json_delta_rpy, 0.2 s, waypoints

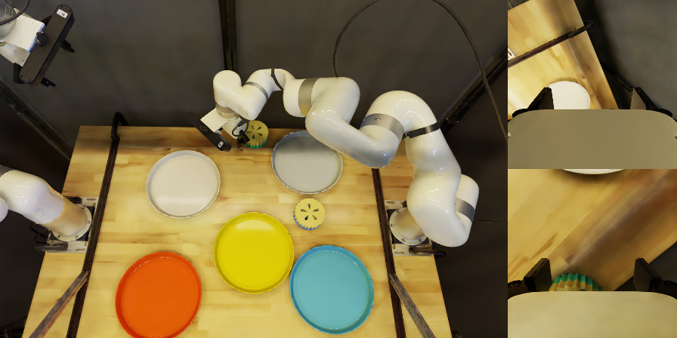R 300 42 62, 0 1 -100, 70 71 1, 89. L 276 441 427, 23 -14 -96, 88 -38 26, 89. Camera -291 -29 1057, 43 -1 -90, 1 -100 1

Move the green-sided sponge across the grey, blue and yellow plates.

{"right": {"position": {"x": 0.5, "y": -39.0, "z": -12.2}, "rotation": {"roll": -0.4, "pitch": 0.2, "yaw": -0.4}}}
